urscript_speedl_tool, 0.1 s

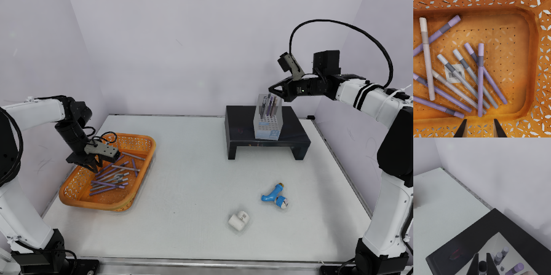R 245 366 691, -69 39 61, 66 -1 75, 7. L -373 559 473, 17 98 -5, -18 -1 -98, 25. Camera 668, 1 66 75, 100 -1 0

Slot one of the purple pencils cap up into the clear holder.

speedl(in_tool([-0.036, 0.011, 0.028, 0.02, -0.04, 0.04]), a=5) # right
rq_move(255) # right
speedl(in_tool([-0.021, 0.013, 0.143, -0.05, -0.04, 0.07]), a=5) # left
rq_move(186) # left
